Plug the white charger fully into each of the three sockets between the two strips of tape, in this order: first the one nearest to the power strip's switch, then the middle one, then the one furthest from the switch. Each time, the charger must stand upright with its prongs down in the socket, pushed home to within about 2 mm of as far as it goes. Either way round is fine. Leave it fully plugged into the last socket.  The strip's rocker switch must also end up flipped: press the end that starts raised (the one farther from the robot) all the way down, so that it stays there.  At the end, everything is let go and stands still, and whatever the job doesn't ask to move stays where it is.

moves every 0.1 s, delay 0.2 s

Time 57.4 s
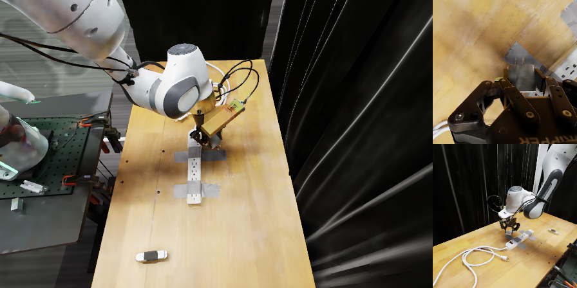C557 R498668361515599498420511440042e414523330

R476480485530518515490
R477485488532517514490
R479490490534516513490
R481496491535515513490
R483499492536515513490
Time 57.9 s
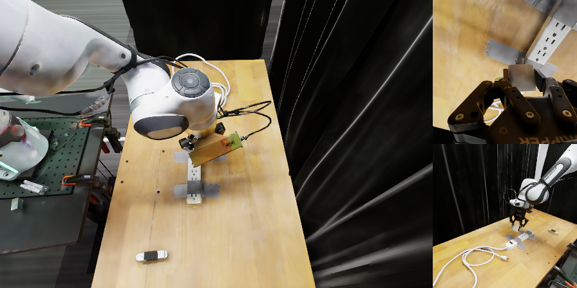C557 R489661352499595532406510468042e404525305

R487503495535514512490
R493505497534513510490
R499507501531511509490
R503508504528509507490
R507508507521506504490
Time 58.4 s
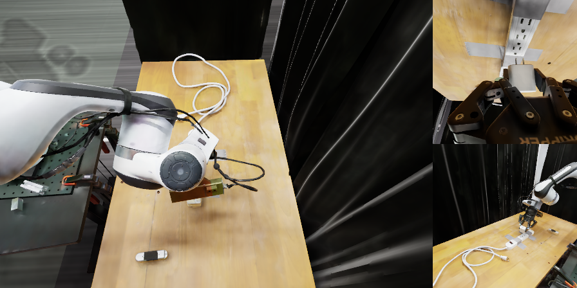C557 R481663346495578562401502489042e395536287

R509506509515503502490
R509504509510501500490
R508501508506499499490
R507499506504498499490
R506498505503498498490
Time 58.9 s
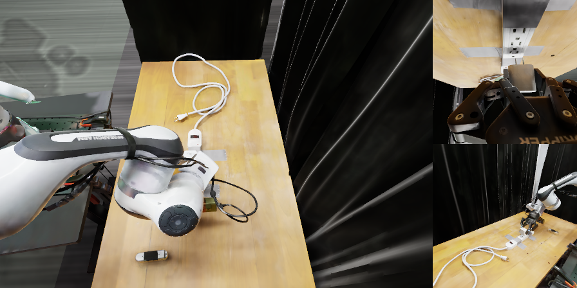C557 R481667347496566575400498496042e392548279

R505497504503498498490
R505497505503498498490
R505497505503498498490
R505498504
R504500503
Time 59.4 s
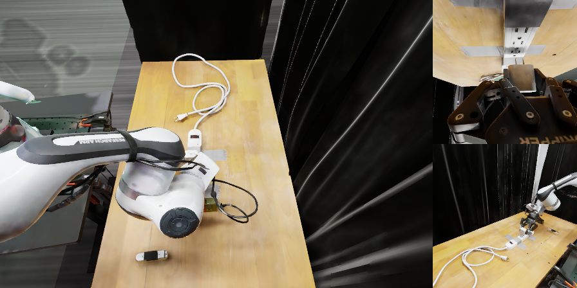C557 R481666347496565576400499496042e393549279

R502501502
R500502500
R499503499
R498503498
R498502498
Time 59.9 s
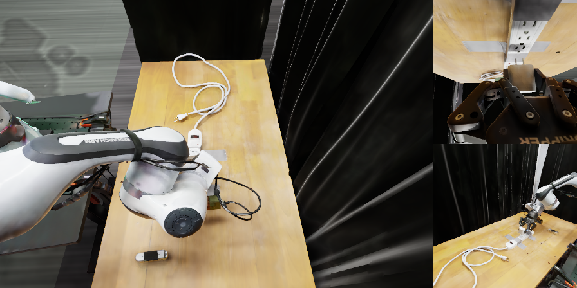C557 R483665348496564577400500494042e394549279

R499501499
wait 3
R500503500
R500506501499502500490
R500506501
R501506501
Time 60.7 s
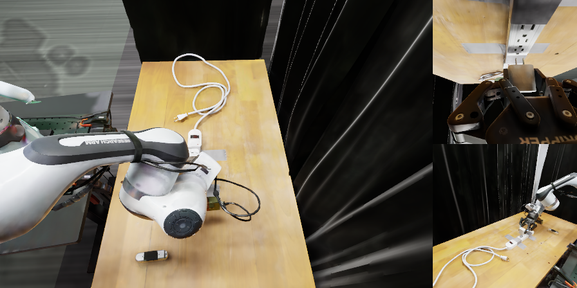C557 R482666348495564577400500494042e394549279

R502506501
R502506501
R503507501
R503506500
R504505500
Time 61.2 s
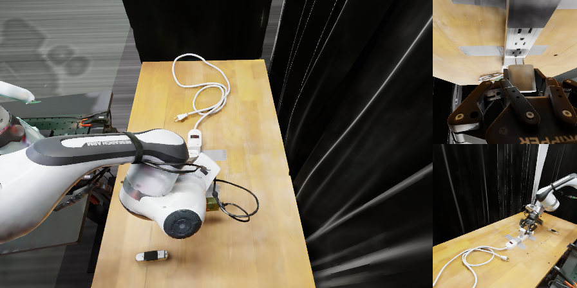C557 R481668348495564577400499495042e394550279

R504504500
R505503500
R504503500
R504503500
R503502501
R501502501
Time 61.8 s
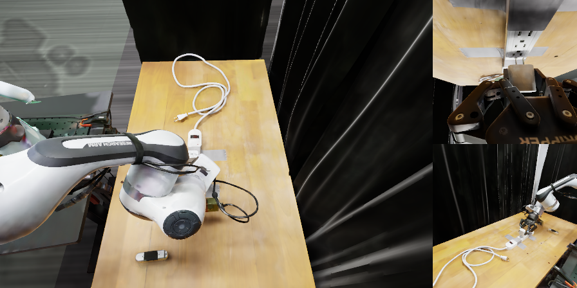C557 R482669348496564576400499496042e395550279

hold
hold
hold
hold
hold
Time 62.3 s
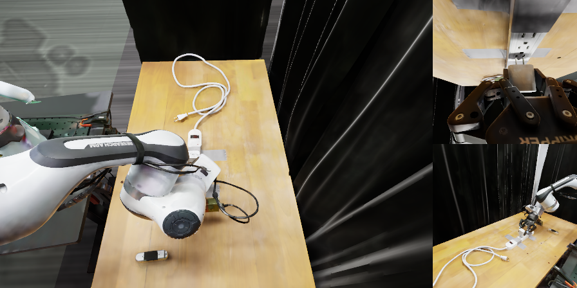C557 R482670348497565576400500496042e395551279

hold
hold
hold
R499500500
hold
hold
hold
hold
hold
hold
hold
hold
hold
hold
R499501499
R499501499
R499501499
hold
hold
hold
hold
R500501500
hold
hold
hold
hold
hold
R500502500
R500502500
R501502500
R501502501
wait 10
R501502500
hold
hold
hold
hold
hold
R500503499
R500508499
R500514499
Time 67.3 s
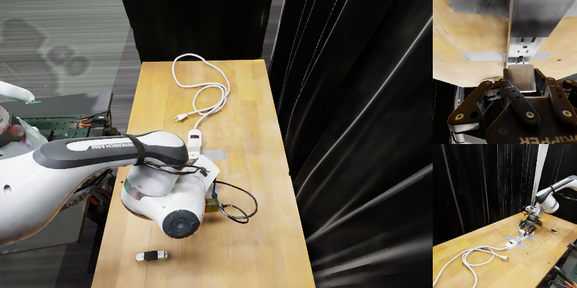C557 R482671348497565576400500496042e395552279

R500520499
R500523499
R500527499
R500531499
R500534499
R500532500
R500529499
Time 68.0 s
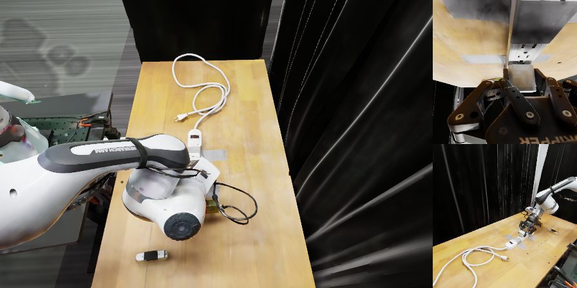C557 R482674348497564577400500496042e396554279

R500530499
R500530499
R500530499
R500529499
R500528499
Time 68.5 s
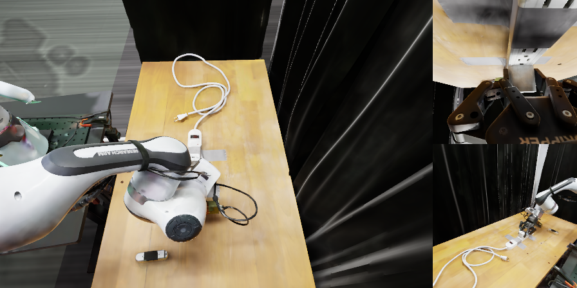C557 R482674348496564577400499496042e396554279

R500500500500500500490
hold
R500499500
R499498499
R499498499
R499497499
R499497499
R499497499
R499497499
R499497499
R499497499
R499497499
R499497499
R499497499
R499497499
R499497499
R499497499
R499497499
R499497499
R499497499
R499497499
R499497499
R499497499
R499497499
R499497499
R499497499
R500490499
R501483499
R501476499
R501470499
R501472500
R501477501
R501482503
R499491503
R498498506
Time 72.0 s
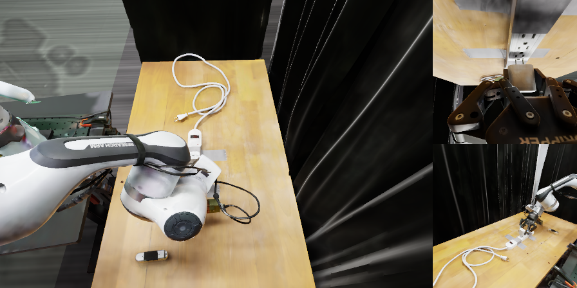C557 R483667346496565576400501495042e395550280

R498500507
R500501506
R501501504
R503501502
R503500502
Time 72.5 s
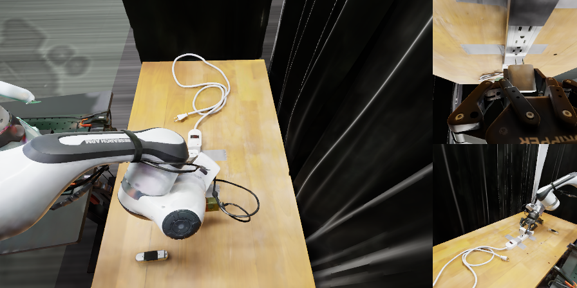C557 R481666347496564576400499495042e394548280

R503501502
R503501501
R503501500
R503501500
R503501499
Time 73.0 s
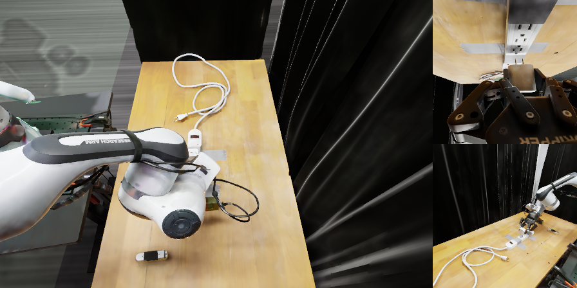C557 R482666348496563577400499496042e394549279

R503501499
R503501499
R502501499
R502502499
R501502499
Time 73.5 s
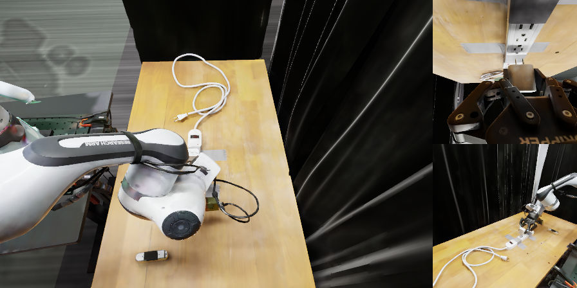C557 R482666348496563577400499496042e394549279

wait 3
R499503494497499500490
R499505488495499499490
R499505487495499499490
R498506485496499500490
R497505485496499501490
R496504484497499501490
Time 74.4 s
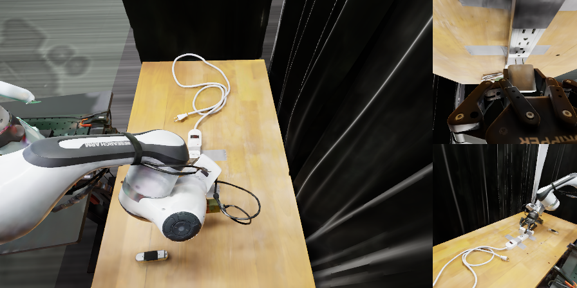C557 R483667345497565576400500496042e394549279

R496504485
R495503487
R494504490
R493505493
R493505495499497501490
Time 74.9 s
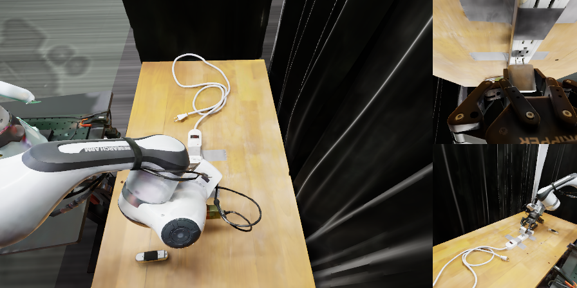C557 R484668342499566575400500498042e394550279

R493504496499497501490
R494503497
R494502497
R495502497
R495502497
R495502498
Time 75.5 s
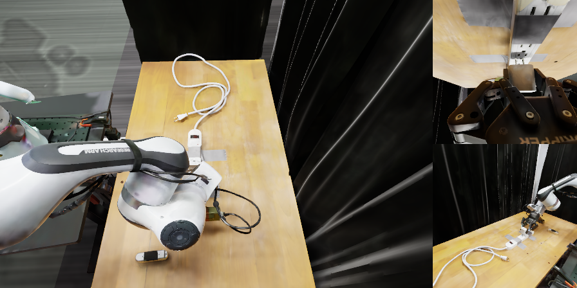C557 R483669341498566575400500498042e394550279

R497501498
R498500499
hold
hold
R499499499
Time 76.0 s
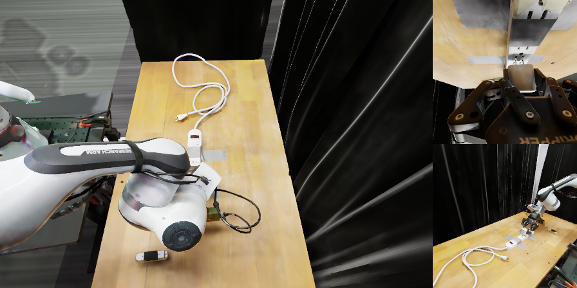C557 R483669341496566575400500495042e394550279

R499499499
R499499499
R499499499
hold
hold
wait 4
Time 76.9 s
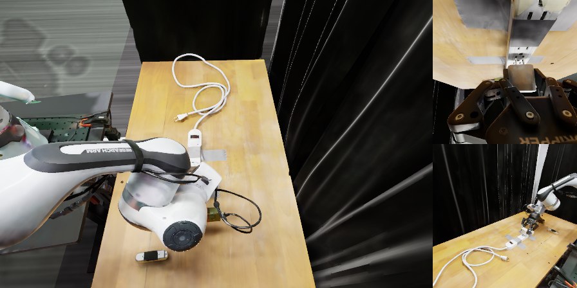C557 R482669341496567574400499495042e394549279

hold
R499499501
R499499501
R499499501
R499499501
hold
hold
hold
R500500500
R500501500
hold
hold
hold
hold
hold
R502500501
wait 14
R501501501
R500502500
hold
hold
hold
hold
hold
hold
hold
R500502499
R500503499
R500503499
R500503499
R500503499
R500503499
R500502499
R500502499
R500502499
R500502499
R500500499
R500497498
R500497498
R500497498
R500497498
R500498498
R500498498
R500498498
R500498498
R500497499
R500497501
R500497502
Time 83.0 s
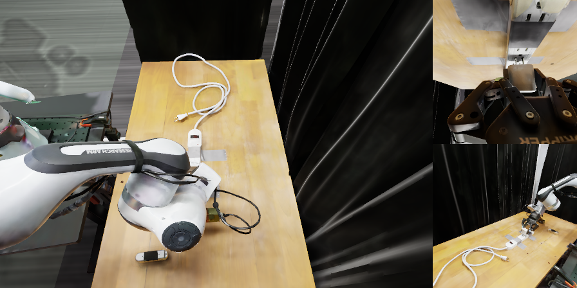C557 R482670340496567574400499496042e394549279

R500497502
R500497502
R500497502
R500498502
R499498501
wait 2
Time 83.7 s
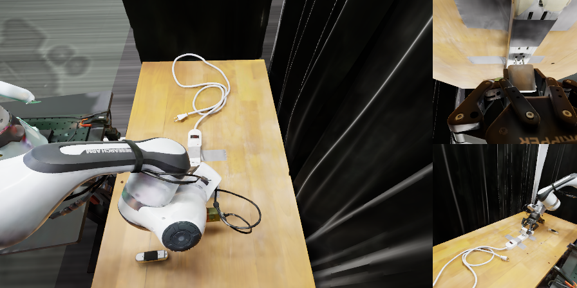C557 R483669341496566575400500495042e394549279

hold
R499500500
R499501500
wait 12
R499502499
R499503499
R500502500
hold
hold
hold
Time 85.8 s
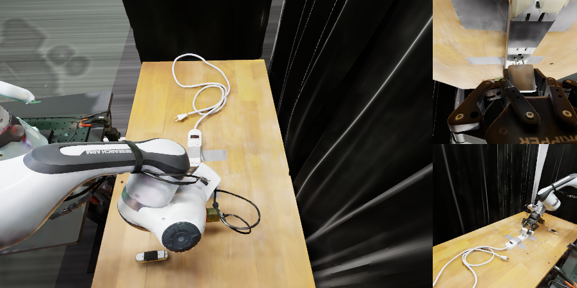C557 R482670341496567574400499495042e394549279

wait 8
R501501499
R501502499
R501502500
hold
hold
hold
R501502500
R501502500
R501502500
hold
hold
hold
R500504501
R500509501
R500513500
R500518500
R500521500
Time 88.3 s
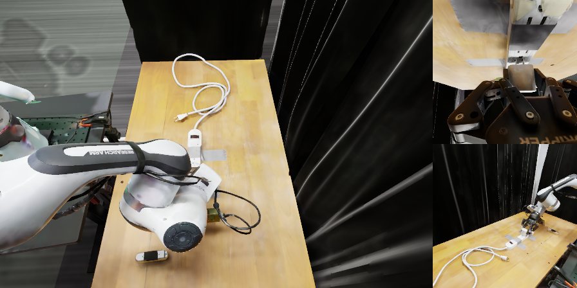C557 R482671341496566575400499495042e395550280

R500527500
R500532500
R500533500
R500536500
R500536499e509523500
R500539499
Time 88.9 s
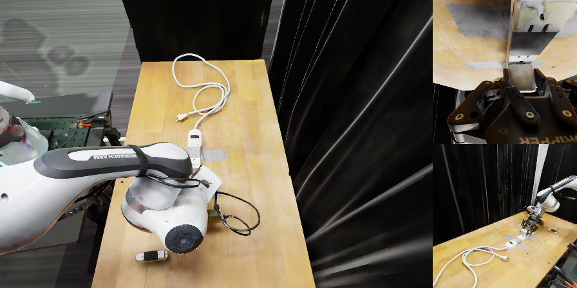C557 R482673341496566575400498496042e396552279

R500539499e510525500
R500539500
R500538499
R500538499498500498490
R500537499497500498490
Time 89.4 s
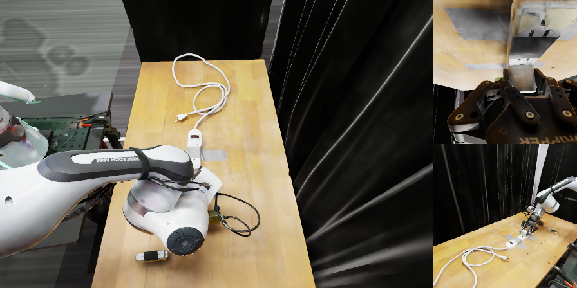C557 R482674341495565576400498495042e396553279

R500500500500500500490
hold
R499499500
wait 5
R500492500
R502485500
R501479500
R501473500
R501473500
R501473500
R501473500
R501473500
R501475500
R501481499
R498492498
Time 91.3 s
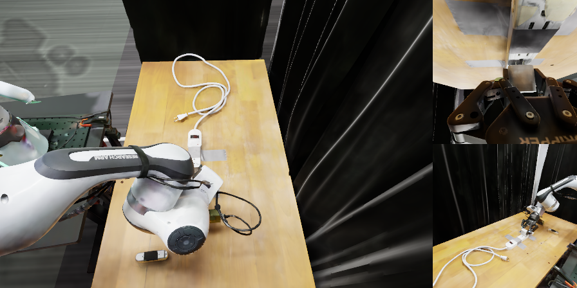C557 R484667341495565576400498495042e395550280

R491508498
R489516500
R493517500
R498513500
R503509501
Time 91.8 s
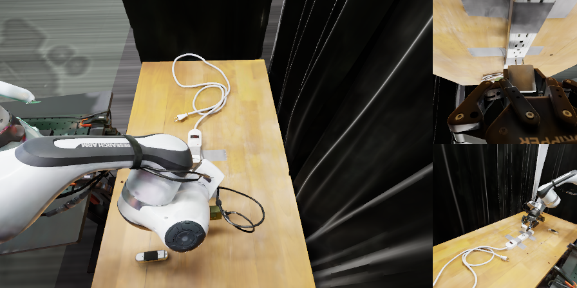C557 R482665341494565576400497495042e394547280

R506505501
R507503500
R507502499
R506501498
R505501499
